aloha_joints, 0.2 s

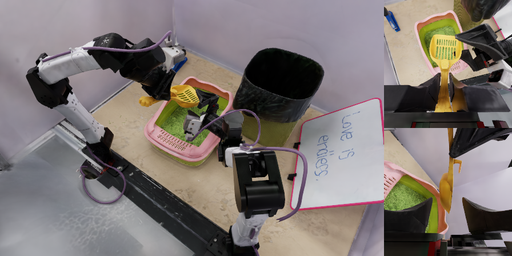R joints 43 92 42 58 -46 -62, 265 71 247, 3 99 10, 38 -10 92, 78. L joints -56 70 92 -75 -29 -33, 198 131 304, 68 -17 -71, -23 -97 1, 24. Camera -272 -337 938, 50 39 -78, 61 -79 0
[-0.985, 1.220, 1.601, -1.302, -0.499, -0.578, 0.27, 0.746, 1.603, 0.739, 1.016, -0.797, -1.075, 0.88]

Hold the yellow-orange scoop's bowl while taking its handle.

[-0.985, 1.220, 1.601, -1.302, -0.499, -0.578, 0.00, 0.746, 1.604, 0.739, 1.016, -0.797, -1.075, 0.81]
